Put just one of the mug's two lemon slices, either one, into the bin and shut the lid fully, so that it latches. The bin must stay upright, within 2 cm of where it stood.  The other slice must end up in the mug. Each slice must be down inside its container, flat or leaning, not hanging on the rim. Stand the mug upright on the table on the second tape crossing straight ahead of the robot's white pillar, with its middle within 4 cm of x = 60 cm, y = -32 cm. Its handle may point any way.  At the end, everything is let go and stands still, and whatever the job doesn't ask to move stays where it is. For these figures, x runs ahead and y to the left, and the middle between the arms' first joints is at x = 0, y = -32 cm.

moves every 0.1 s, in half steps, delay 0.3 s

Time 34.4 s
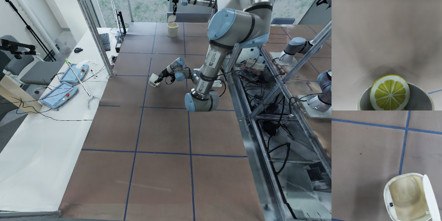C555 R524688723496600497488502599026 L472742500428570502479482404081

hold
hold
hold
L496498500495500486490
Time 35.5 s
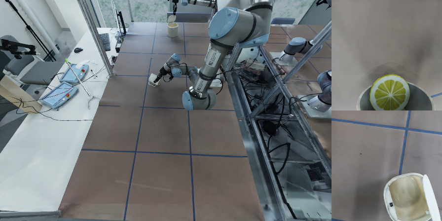C555 R524688723496600497488502599026 L471741501443582497476480405081

L509472511492454463490
L513470511495448464490
L513468513497446466490
L513468513499446466490
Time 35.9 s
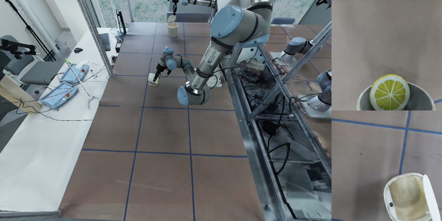C555 R524688723496600497488502599026 L471739502459590489482480404081

L513468513501444466490
L513468513503444468490
L515466513505444467490
L515466515505444467490
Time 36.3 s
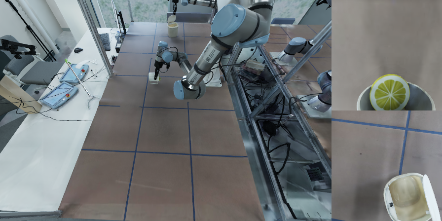C555 R524688723496600497488502599026 L472735503478595479502480402081

L515466515507446467490
L514468517509446469490
L514468517511446469490
L514468517513444471490
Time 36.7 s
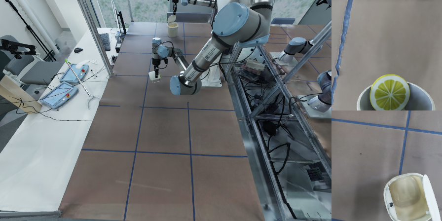C555 R524688723496600497488502599026 L474731505496598479522480405081

L512466517515444470490
L512466517515444472490
L509474513512458479490
L505482510509472485490
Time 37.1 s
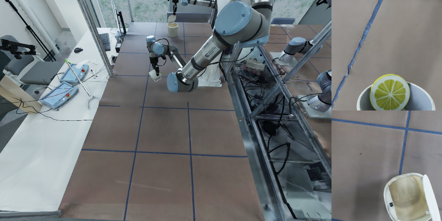C555 R524688723496600497488502599026 L476727507513598485541481411081

L503490506505484491490
L500496502504492496490
hold
hold
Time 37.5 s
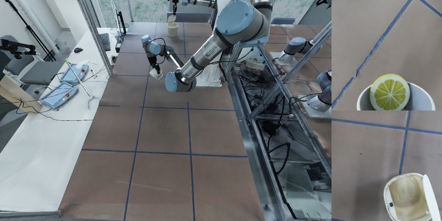C555 R524688723496600497488502599026 L477724509523597492553481417081

L500504496
L499504494
L500504496
hold
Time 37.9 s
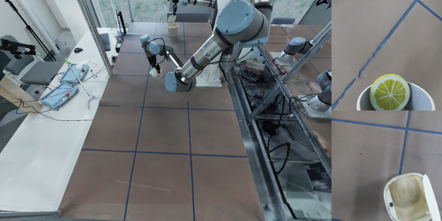C555 R524688723496600497488502599026 L477723509524597494554481418081

hold
hold
hold
R496502500502496502500
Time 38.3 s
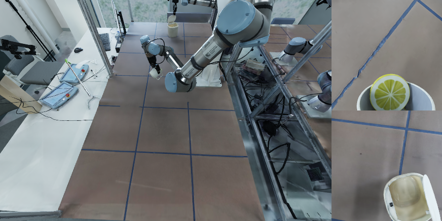C555 R524688723496600497488502599026 L477724509524597494555481418081

R480508500506488501500
R454516498512474503500
R421528496520458504500
R384540487529438507500
R346552471535422511500
R310564446540404516500
R278576411544390520500
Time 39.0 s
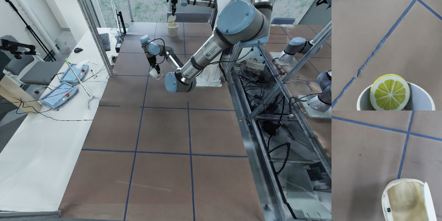C555 R520690723495600501479498598026 L477724509524597494554481418081

R319562419534412517500
R304570380536404523500
R291578331535398527500
R331562354528418523500
